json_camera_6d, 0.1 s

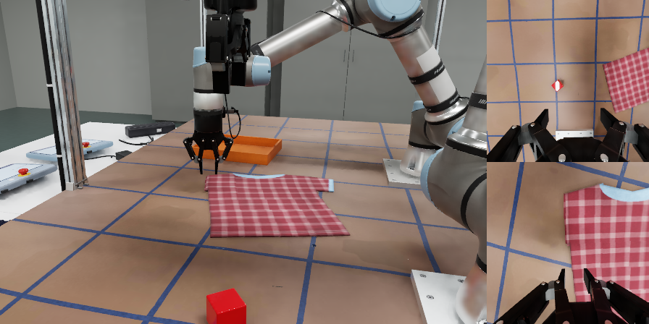R -95 23 1098, -1 95 31, 100 0 3, 35. L -19 -104 593, -1 95 30, 24 -29 93, 88. Camera 441, 1 -95 -31
{"right": {"position": [-0.095, 0.023, 1.098], "rotation": [-0.030, -0.314, 0.949, 0.999, 0.003, 0.032], "gripper": 0.035}, "left": {"position": [-0.019, -0.104, 0.593], "rotation": [-0.972, -0.081, 0.222, 0.236, -0.294, 0.926], "gripper": 0.088}}

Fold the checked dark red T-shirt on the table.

{"right": {"position": [-0.095, 0.022, 1.105], "rotation": [-0.076, -0.314, 0.946, 0.997, -0.011, 0.076], "gripper": 0.035}, "left": {"position": [-0.019, -0.104, 0.593], "rotation": [-0.972, -0.081, 0.222, 0.236, -0.294, 0.926], "gripper": 0.088}}
